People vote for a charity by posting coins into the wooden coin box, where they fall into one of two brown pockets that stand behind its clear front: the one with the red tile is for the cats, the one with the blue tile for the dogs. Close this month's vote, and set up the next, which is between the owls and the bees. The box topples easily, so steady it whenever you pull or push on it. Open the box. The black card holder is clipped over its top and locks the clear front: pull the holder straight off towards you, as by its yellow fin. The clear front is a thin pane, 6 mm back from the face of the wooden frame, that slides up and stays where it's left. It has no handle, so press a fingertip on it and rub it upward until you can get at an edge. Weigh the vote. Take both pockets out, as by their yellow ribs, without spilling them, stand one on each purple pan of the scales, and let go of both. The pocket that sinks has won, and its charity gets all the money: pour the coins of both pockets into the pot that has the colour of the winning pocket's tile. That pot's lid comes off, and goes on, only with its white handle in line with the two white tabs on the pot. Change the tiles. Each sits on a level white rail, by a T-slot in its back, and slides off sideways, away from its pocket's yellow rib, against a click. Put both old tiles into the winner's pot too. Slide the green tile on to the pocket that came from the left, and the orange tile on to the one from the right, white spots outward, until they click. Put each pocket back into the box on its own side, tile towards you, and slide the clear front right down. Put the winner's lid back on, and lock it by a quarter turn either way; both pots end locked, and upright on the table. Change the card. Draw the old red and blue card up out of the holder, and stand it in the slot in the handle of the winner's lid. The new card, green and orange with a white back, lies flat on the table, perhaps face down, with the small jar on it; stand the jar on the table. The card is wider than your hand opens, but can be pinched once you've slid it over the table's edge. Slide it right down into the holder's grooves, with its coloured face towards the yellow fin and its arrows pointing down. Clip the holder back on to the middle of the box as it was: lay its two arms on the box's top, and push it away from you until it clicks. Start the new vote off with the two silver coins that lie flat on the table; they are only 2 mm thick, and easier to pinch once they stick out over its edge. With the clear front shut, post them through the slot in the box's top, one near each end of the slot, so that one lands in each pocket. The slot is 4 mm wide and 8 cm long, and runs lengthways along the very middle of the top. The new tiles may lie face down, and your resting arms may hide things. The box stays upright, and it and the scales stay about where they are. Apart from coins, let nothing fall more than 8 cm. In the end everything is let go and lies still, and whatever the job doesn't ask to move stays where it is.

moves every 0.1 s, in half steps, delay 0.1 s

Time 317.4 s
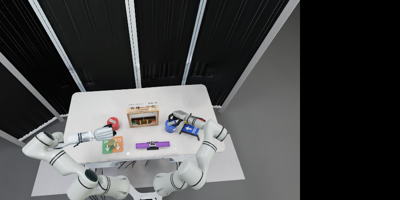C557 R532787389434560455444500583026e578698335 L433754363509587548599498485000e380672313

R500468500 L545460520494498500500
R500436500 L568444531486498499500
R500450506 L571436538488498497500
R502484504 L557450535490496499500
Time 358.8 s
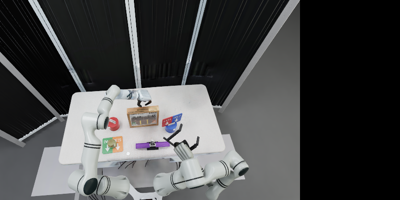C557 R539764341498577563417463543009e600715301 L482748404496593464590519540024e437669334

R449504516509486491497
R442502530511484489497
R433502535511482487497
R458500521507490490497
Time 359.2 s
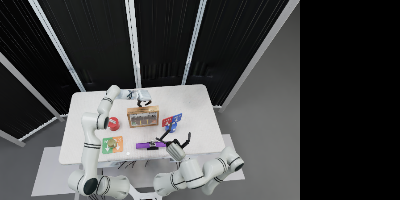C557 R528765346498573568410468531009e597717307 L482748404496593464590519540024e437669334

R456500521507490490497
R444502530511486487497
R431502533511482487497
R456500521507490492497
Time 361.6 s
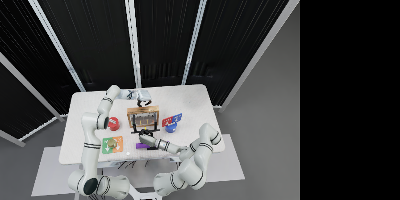C557 R485768367492556582400500490009e575712336 L482748404496593464590519540024e437669334

R496498502
R496498502
R496496502
R498498500
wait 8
L500512504500498500500
L500524506500496502500
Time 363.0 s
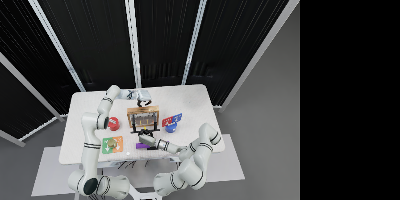C557 R485767367492556582401500490009e574712336 L482749405496593465590519540025e437670334

L500520502
L502514500
L502514500
L502518498
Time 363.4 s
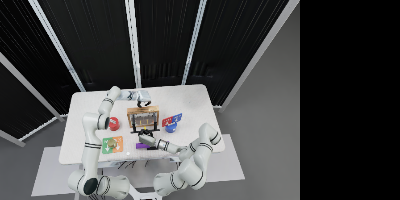C557 R485767367492556582401500490009e574712336 L482753405495593465589520541025e438671335

L500516498
L498514496
L497518492
L497518488
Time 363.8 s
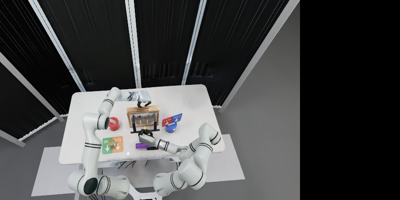C557 R485767367492556582401500490009e574712336 L482754406496594466589518542025e437672335

L495524486
L493528483
L493528481
L493528481
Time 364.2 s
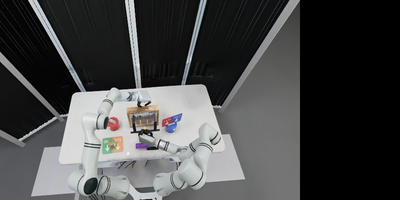C557 R485767367492556582401500490009e574712336 L482753406498595467589517542025e436671335

L493528481494500502500
L494528479494500504500
L494528479494502504500
L494528479494502504500
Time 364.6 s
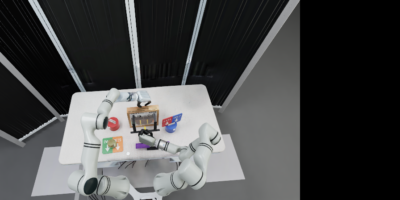C557 R485767367492556582401500490009e574712336 L482753406498595468589516543025e436671335

L494528479494502504500
L494528479494502504500
L494528479494502504500
L493528481494502504500
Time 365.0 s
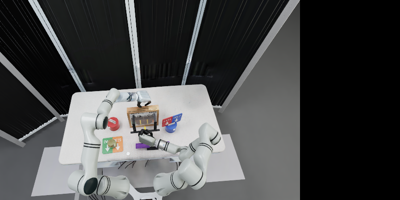C557 R485767367492556582401500490009e574712336 L482753406499595468589516543025e436671335

L493528481494502504500
R496502522 L493528481492502503500
R495504544500498498497 L493528481494502504500
R494504552 L493528481494502506500
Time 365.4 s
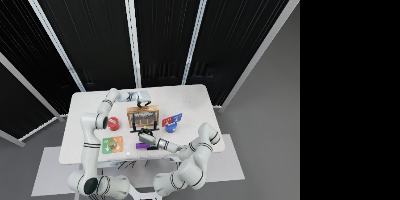C557 R484768372491556582401500490009e573711337 L482753406499595468589516543025e436671335

R494504552500496496497 L494528479494502506500
R495506542 L493528481494504506500
R497506536 L493528481494502506500
R496510528 L493528481494502504500
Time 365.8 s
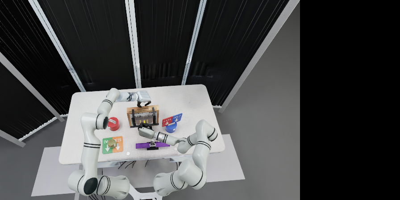C557 R483769381491557582401501488009e570709340 L482753406499594467589516543025e436671335

R494510526 L493528481494502504500
R496506524 L494528479494502504500
R498504522 L494528479494502504500
R497504516 L494528479494502504500
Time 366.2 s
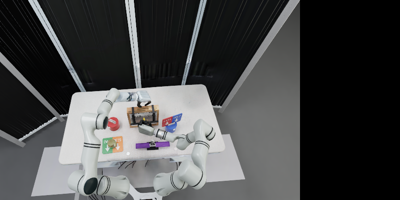C557 R483770386491556582401501488009e567709341 L482753406499595468589516543025e436671335

R497500512 L494528479494502506500
R499500512 L494528477494502506500
R501498512 L494528477494502504500
R503496514 L494528475494502504500
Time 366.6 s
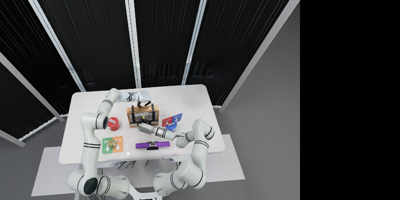C557 R482770388490557582401501487009e566708341 L482753406498595468589516543025e436670335

R502494520 L494528475492502503500
R504494522 L494528475492502503500
R505496518 L494528473494504504500
R507496517 L496528474492504503500
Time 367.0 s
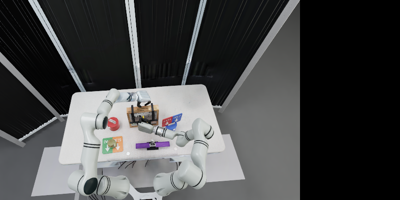C557 R481770389489557581401501486009e566708341 L481753406498595469589516544025e436670335

R507496515 L498528472490502503500
R507496515 L498530474492504503500
R507496515 L498528474492504503500
R507496515 L498528474492504503500
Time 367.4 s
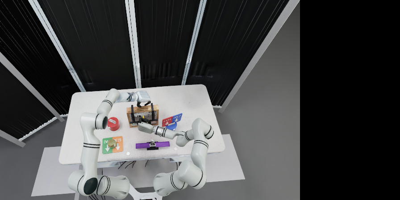C557 R481770389489557581401501486009e566708341 L481753406499595468588516544025e436670335

R507496515 L498528474492504503500
R507496515 L498528474492504503500
R507496515 L498528474492504503500
R507496515 L498528474492504503500
R508502507 L498528478492504503500
R508506499 L497528482492504503500
R506506500500504500525 L498528480492504503500
R506506500500502500525 L495530482494504504500
R500500500500500500513 L500500500500500500500
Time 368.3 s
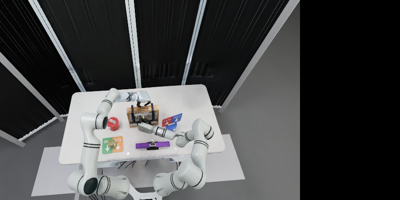C557 R482770389490556582401501488021e566709341 L481753406499595468589516543025e436670335

R500500500 L500500500
L500504498
hold
hold
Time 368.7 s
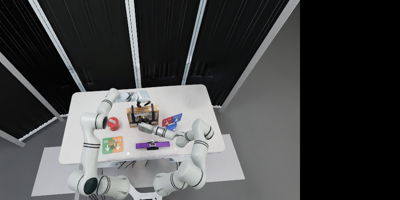C557 R482770389490556582401501487022e567708341 L481753406499595468589516544025e435669335

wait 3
R504498474 L500482498
R506496450 L500462498
R532492452490498499500 L485456481501498492540
R558486470482496497500 L471460464503494484540
R545486489490498497500 L476476472499492486534
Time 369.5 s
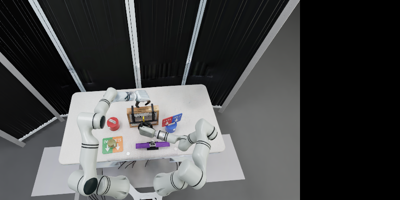C557 R487768380489561578401501485022e571704339 L478748401503595467589512544059e431664332

R541492491492496497500 L476486472499492484520
R551496484486494499500 L465498455502492480510
R565492485486494497500 L454502444498486474500
R539496491492496497500 L474494472497488482500
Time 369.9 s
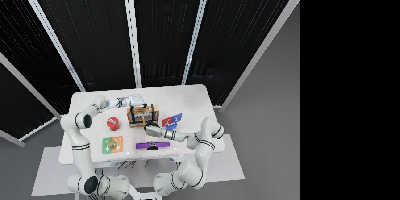C557 R497767377487569572402501481022e575696338 L471748392516594469588501548076e418659329

R539496493494496498500 L474494470497490484500
R551498484488496497500 L467496455502492480500
R567498485488496495500 L452504446498486476500
R539498491494496498500 L474496472497490482500
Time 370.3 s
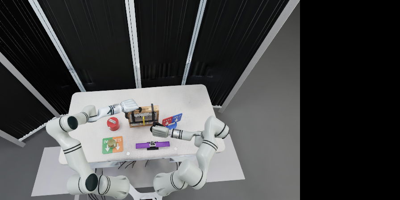C557 R507766375486574566402501478022e578690335 L465749384529591470584491553076e404660325

R539498493494496500500 L474496470497492482500
R551500486488496499500 L467498455502492478500
R567502485488496497500 L452506446500488476500
R568502483488494497500 L454508448498488478500
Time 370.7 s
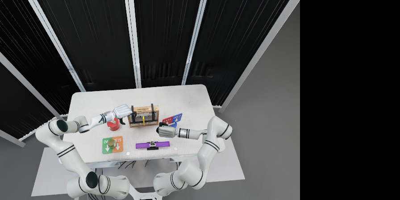C557 R517766373485579560403501475022e580687333 L458750375543585471579479558076e394663320

R569504485488494497500 L452512452497488482500
R563504487490496497500 L455516454499490486500
R533502491 L455526460496492494500
R508500495 L453538464494494498500
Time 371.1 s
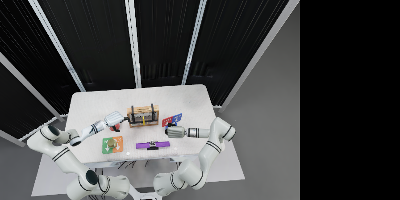C557 R529767370485583554404501473022e582687331 L449754365553580473572473564076e385668316

L456538470496496500500
L458544479496496506500
L457550485495496512500
L453556486493498515500
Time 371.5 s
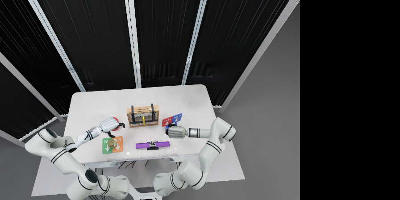C557 R529767370485583554404501472023e583687331 L440763360552581472571478567076e382673315

L471534492495498510500
L473534492495498510500
L463546489493498513500
L455554488493498515500
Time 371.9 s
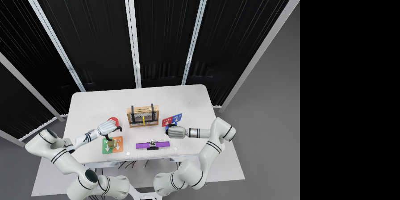C557 R529767370485583554404501473023e583687331 L434772358545584468572487568076e381675315

L471536492497500510500
L476530494497500508500
L476528494495498508500
L476528494495498508500
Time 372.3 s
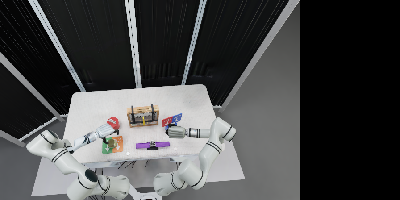C557 R529767370485583554404501473023e583687331 L429779356540585466572494569076e381678316

L480522496497500508500
L484518499500500506500
L486514501500498504500
L486512499498498504500
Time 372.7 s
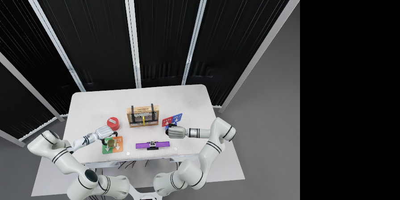C557 R529767370485583554404501473023e583687331 L426783355537586465572498569076e380679316

L486512499
L488512499500500504500
L490512499
L492506501
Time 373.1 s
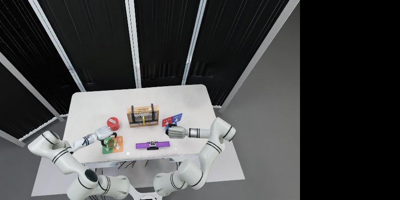C557 R529767370485583554404501473023e583687331 L424785354535586464572500569076e380680316

L494502502
hold
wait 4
L500522500500500502500
L500538500
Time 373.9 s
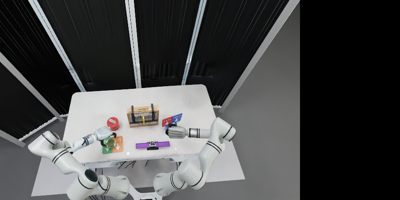C557 R529767370485583554404501473023e583687331 L423787355534587464572500569076e380682317

L502534498
L502528502
L502526502
L502524500
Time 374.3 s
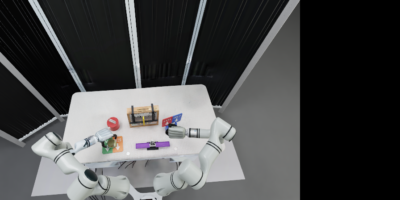C557 R529767370485583554404501473023e583687331 L423794354534587464572501569076e380688318

L502520502
L500516502
L502510502
L502510502
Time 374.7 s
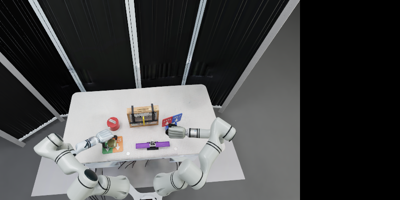C557 R529767370485583554404501473023e583687331 L423797354534587464572501569076e380692318

L500514502
L500514502
L502508502
L502504500
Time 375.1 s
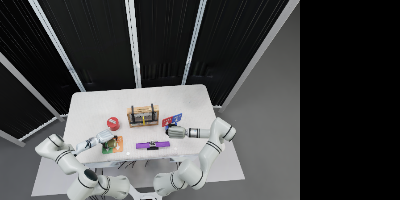C557 R529767370485583554404501473023e583687331 L423799355534587464572500569076e380694318

L500504498498498500460
L500504498498498500460
L500504496498500502460
L500504496498500502460
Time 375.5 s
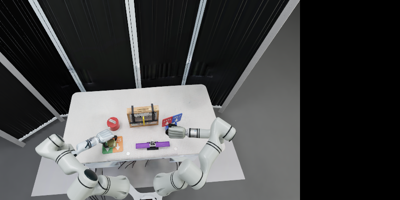C557 R529767370485583554404501473023e583687331 L423799355535587465571500570061e380694318

L500504496498500502460
L500504496
L500504496
L500504496
L500504496
L500504496
L498504496
L500504496
L500504496
L498504496
L486486505500496500490
L471470512500492500490
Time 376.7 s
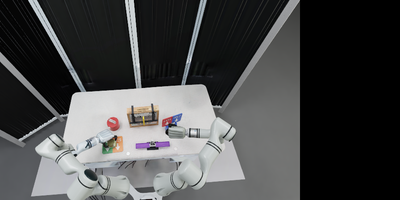C557 R529767370485583554404501473023e583687331 L423798355535587464571501571061e380693318

L452472528500488500490
L441486537500486500490
L437494541502484502490
L462498523502490502490
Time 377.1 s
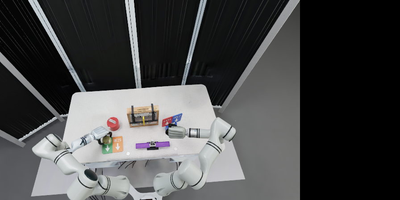C557 R529767370485583554404501473023e583687331 L412795361539586467563501577061e379690317

L467498532502490502490
L460500547500486500490
L454500555502486500490
L467502560502488500490
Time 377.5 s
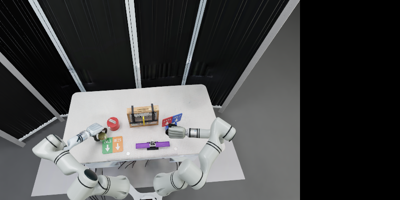C557 R529767370485583554404501473023e583687331 L403794369541586471556501583061e379692317

L477506564502486502490
L481506569502486502490
L491504543500492500490
L493504538502494500490
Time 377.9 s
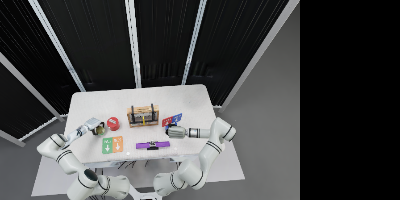C557 R529767370485583554404501473023e583687331 L399796381543587475548501587061e381696319

L493506540500494500490
L491506541500492500490
L493504534
L496504526502496500490
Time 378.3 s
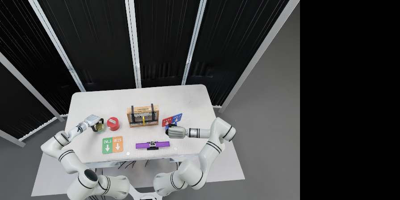C557 R529767370485583554404501473023e583687331 L397797388545587477544501590061e383699321

L498504522
L499502518500496500490
L499506512
L502510506
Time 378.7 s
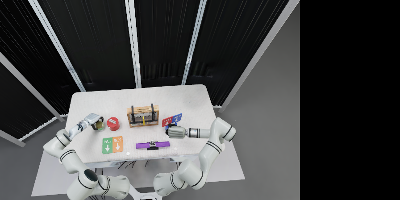C557 R529767370485583554404501473023e583687331 L396798391544587478542501591061e384702322

L502514502
L500516502
L502508500
L502504498
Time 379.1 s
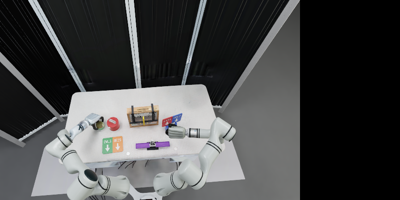C557 R529767370485583554404501473023e583687331 L396800392544587479542500591061e385704322

L502504496
L500504498
L500504498
L502504496
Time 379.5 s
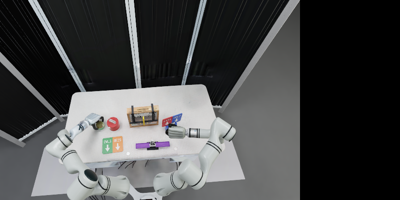C557 R529767370485583554404501473023e583687331 L396800392545587479542500591061e385704322

L502504496
L500504496
L500504496
L500504498
L500504498
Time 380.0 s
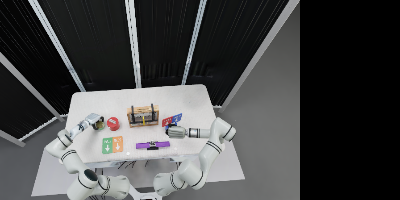C557 R529767370485583554404501473023e583687331 L396800392545587479542500591061e385704322

L500504496
L500504496
L500504496
L500504496
L500504496
L500504496
L500504496
L500504498
L500504498500500500527
L500504498500500500527
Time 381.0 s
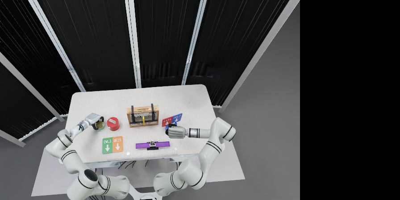C557 R529767370485583554404501473023e583687331 L396800392545587479542500591061e385704322

L500504498498500500521
L500502498498500500505
hold
hold
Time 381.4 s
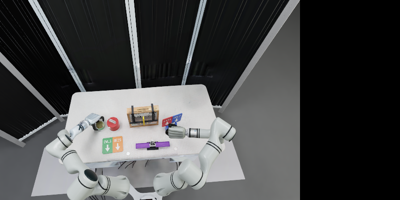C557 R529767370485583554404501473023e583687331 L396800392545587479542500591075e385703322

hold
L500472498
L500442498
L504432496508508503492
L509440487513516507492
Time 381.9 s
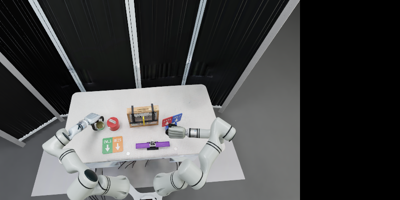C557 R529767370485583554404501473023e583687331 L396793390543588478545501590075e383696321

L521456468515522507500
L523462462517528509500
L523468458517530509500
L523470458519528510500
